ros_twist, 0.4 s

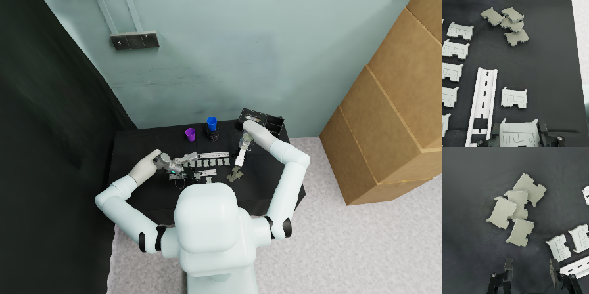R 482 -161 88, -10 23 -97, 38 91 18, 46. L 401 87 79, -7 -66 -75, -98 -11 18, 47. Camera -177 -25 1336, 52 -3 -85, -10 -100 -2

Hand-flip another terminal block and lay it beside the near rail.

right_twist: {linear: {x: 0.002, y: -0.007, z: -0.025}, angular: {x: -0.10, y: 0.35, z: -0.17}}
right_gripper: {position: 0.047}
left_twist: {linear: {x: -0.005, y: 0.001, z: -0.025}, angular: {x: 0.13, y: -0.22, z: -0.12}}
left_gripper: {position: 0.036}
